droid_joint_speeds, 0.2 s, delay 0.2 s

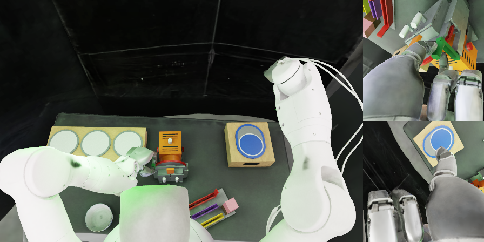R joints 154 -25 -75 61 -88 22 31, 585 -385 490, 10 -53 -84, -98 -17 -1, 95, tips -62 -42 198, -64 -157 197, -26 -78 97, -6 -80 91, 13 -87 80. L joints 141 -16 -69 124 -31 -38 -20, 392 62 192, 1 -26 -97, 100 7 -1, 12, tips -41 85 191, -42 106 192, -25 78 97, -4 81 92, 15 85 82. Camera 48 -43 1220, 48 0 -88, 4 -100 2

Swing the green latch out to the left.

[0.00, 0.00, 0.00, 0.00, 0.00, 0.00, 0.00, 0.00, 0.000, 0.000, 0.000, 0.000, 0.000, 0.000, 0.000, 0.000, 0.000, 0.000, 0.000, 0.000, 0.000, 0.000, 0.000, 0.04, -0.08, -0.12, 0.01, -0.06, 0.02, 0.09, 1.00, 0.000, 0.000, 0.000, 0.000, 0.000, 0.000, 0.000, 0.000, 0.000, 0.000, 0.000, 0.000, 0.000, 0.000, 0.000]
